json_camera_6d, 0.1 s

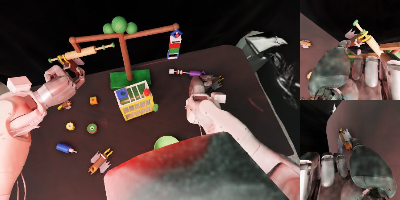R 260 -64 814, 75 -26 60, 51 82 -28, 38, tips -46 -74 199, -42 -119 199, -23 -78 100, -3 -80 92, 15 -86 82. L -278 -103 641, -10 -78 61, 98 -20 -9, 41, tips -46 77 196, -45 126 197, -19 78 98, 0 79 93, 19 85 82. Camera 806, 0 -36 -93
{"right": {"position": [0.260, -0.064, 0.814], "rotation": [0.420, -0.514, -0.748, 0.506, 0.817, -0.277], "gripper": 0.038, "thumb": [-0.046, -0.074, 0.199], "index": [-0.042, -0.119, 0.199], "middle": [-0.023, -0.078, 0.100], "ring": [-0.003, -0.080, 0.092], "little": [0.015, -0.086, 0.082]}, "left": {"position": [-0.278, -0.103, 0.641], "rotation": [-0.194, -0.588, -0.785, 0.976, -0.197, -0.094], "gripper": 0.041, "thumb": [-0.046, 0.077, 0.196], "index": [-0.045, 0.126, 0.197], "middle": [-0.019, 0.078, 0.098], "ring": [0.000, 0.079, 0.093], "little": [0.019, 0.085, 0.082]}}

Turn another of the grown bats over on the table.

{"right": {"position": [0.234, -0.055, 0.827], "rotation": [0.413, -0.538, -0.735, 0.514, 0.804, -0.299], "gripper": 0.037, "thumb": [-0.046, -0.074, 0.199], "index": [-0.043, -0.119, 0.199], "middle": [-0.023, -0.078, 0.100], "ring": [-0.003, -0.080, 0.092], "little": [0.015, -0.086, 0.082]}, "left": {"position": [-0.282, -0.085, 0.630], "rotation": [-0.103, -0.575, -0.812, 0.988, -0.156, -0.015], "gripper": 0.044, "thumb": [-0.046, 0.077, 0.196], "index": [-0.045, 0.126, 0.197], "middle": [-0.019, 0.078, 0.098], "ring": [0.000, 0.079, 0.093], "little": [0.019, 0.085, 0.082]}}
